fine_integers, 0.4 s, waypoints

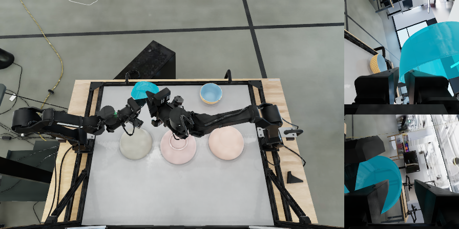R 96 108 337, 74 67 -2, 16 -14 98, 38. L 149 132 218, 63 -77 -4, -23 -23 95, 7. Camera -297 5 1016, 42 1 -91, -1 -100 -2
9574,10787,33687,9974,17133,18448,3762,14867,13244,21808,16419,2949,7801,700

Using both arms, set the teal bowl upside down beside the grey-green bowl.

13766,12402,32932,9886,16747,18617,3752,14866,13244,21809,16415,2941,7778,0
